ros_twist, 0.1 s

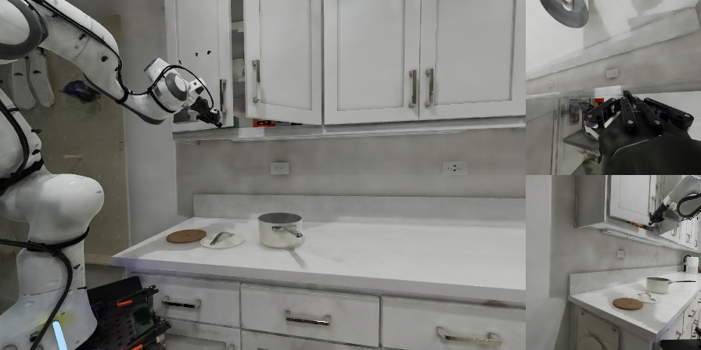R 537 226 533, 84 28 -46, -30 95 5, 0. Camera 94 -683 356, 60 80 -5, 80 -60 -2

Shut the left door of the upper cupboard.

twist: {linear: {x: 0.050, y: 0.033, z: -0.004}, angular: {x: 0.01, y: -0.01, z: 0.03}}
gripper: {position: 0.000}
